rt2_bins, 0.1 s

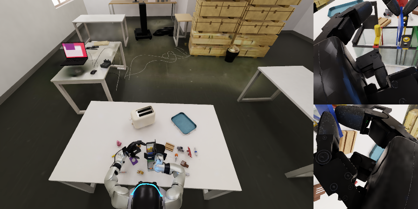R 313 -18 109, 6 23 -97, 99 12 9, 4, tips 7 81 126, 6 92 123, -40 44 61. L 308 75 142, -42 -89 19, -90 39 -18, 88, tips -10 -32 131, -11 -137 134, -41 -42 56. Camera -64 -54 1088, 67 3 -74, 4 -100 0

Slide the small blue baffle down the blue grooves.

0 128 128 128 128 128 128 255 128 128 128 128 128 128 128 128 128 128 128 128 128 128 128 0 128 128 128 128 128 128 128 128 128
